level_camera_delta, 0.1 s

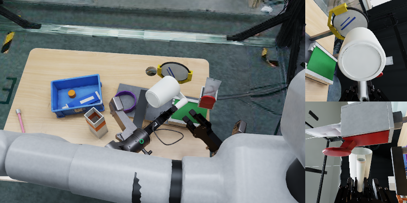R 121 928 468, -67 -25 70, -32 95 3, 43. L 64 907 479, 66 23 72, 35 -94 -3, 17. Camera 1115, 0 87 49, 100 0 0

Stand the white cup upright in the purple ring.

R496499502501500500501 L504502499501499499483
